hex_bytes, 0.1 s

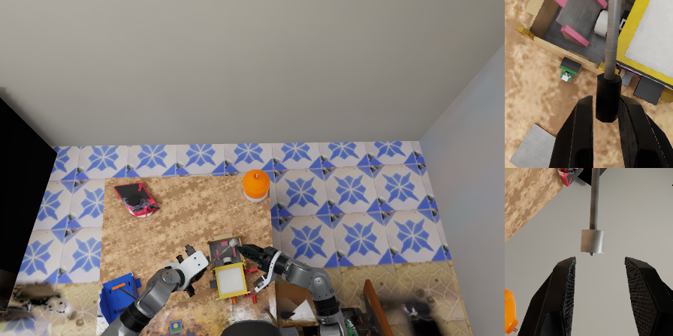R -8 961 226, -86 24 45, -42 -84 -34, 31. L -132 1034 176, 42 85 31, 59 1 -81, 13. Camera 1146, 1 90 44, 100 -2 0

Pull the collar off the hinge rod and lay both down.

80A7F280975480A7CE9E77FC8048037F58017FDFFF
